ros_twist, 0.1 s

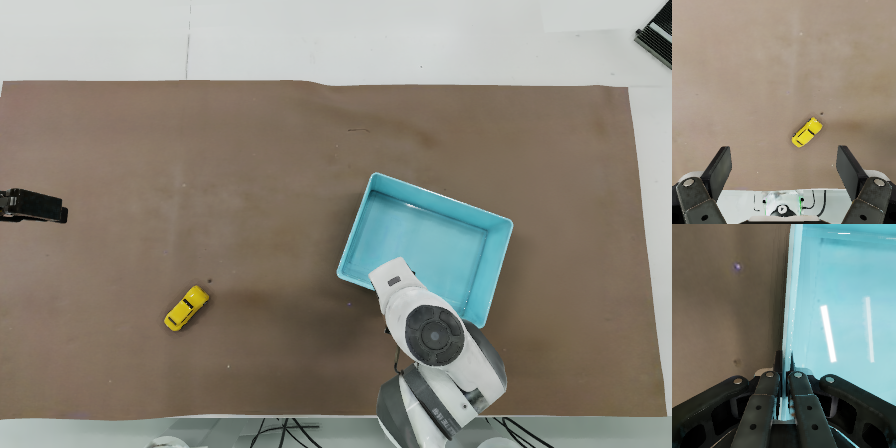R 416 -126 78, 8 -3 -100, 96 -27 8, 5. L 533 412 374, 1 0 -100, 1 -100 0, 87. Camera 454 4 867, 15 -1 -99, 1 -100 1

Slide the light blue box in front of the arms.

right_twist: {linear: {x: -0.010, y: 0.089, z: -0.003}, angular: {x: 0.02, y: 0.01, z: 0.23}}
right_gripper: {position: 0.000}
left_twist: {linear: {x: 0.000, y: 0.000, z: 0.000}, angular: {x: 0.00, y: 0.00, z: 0.00}}
left_gripper: {position: 0.087}
